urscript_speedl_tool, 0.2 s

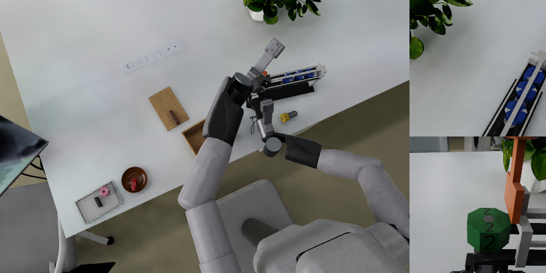R 204 1037 427, -23 16 96, 97 0 23, 25. L 222 903 436, 47 71 52, 74 0 -67, 23. Camera 1120, 0 98 22, 100 0 0

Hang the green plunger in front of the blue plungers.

speedl(in_tool([0.000, 0.029, 0.001, 0.00, 0.00, 0.00]), a=5) # right
rq_move(214) # right
speedl(in_tool([0.000, 0.000, 0.000, 0.00, 0.00, 0.00]), a=5) # left
rq_move(224) # left
